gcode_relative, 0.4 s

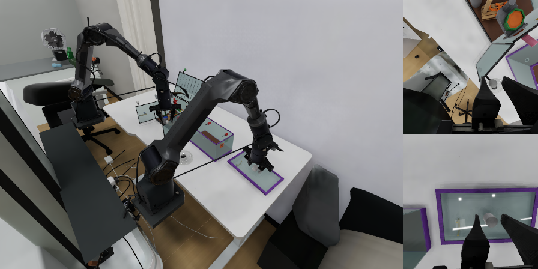R 417 -381 34, 23 6 -97, -8 -99 -8, 47. L 257 39 148, 2 0 -100, 80 -60 1, 38. Camera -149 -625 653, 55 57 -61, 72 -69 0

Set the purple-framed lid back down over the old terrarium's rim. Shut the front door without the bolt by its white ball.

T1 G91 G1 X0.0 Y0.0 Z0.0 A0.0 B0.0 C0.0 S44.1
T2 G91 G1 X0.2 Y-0.7 Z-0.9 A-0.2 B-0.4 C-0.1 S36.2
